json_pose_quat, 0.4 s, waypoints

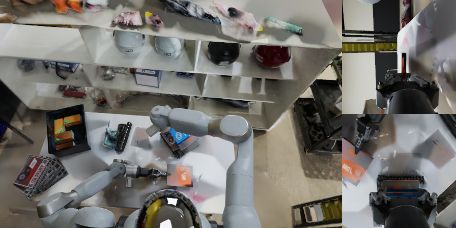R 495 27 143, 9 -10 -99, 79 62 0, 86. L 308 4 54, 1 -98 -21, 0 21 -98, 7. Camera -7 -1 1294, 50 1 -87, 5 -100 1
{"right": {"position": [0.495, 0.027, 0.143], "rotation": [0.061, 0.436, 0.897, -0.028], "gripper": 0.086}, "left": {"position": [0.308, 0.004, 0.054], "rotation": [0.005, -0.005, 0.777, -0.629], "gripper": 0.007}}

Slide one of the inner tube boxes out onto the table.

{"right": {"rotation": [0.061, 0.437, 0.897, -0.028], "gripper": 0.085}, "left": {"position": [0.312, -0.001, 0.041], "rotation": [0.001, -0.002, 0.781, -0.624], "gripper": 0.000}}
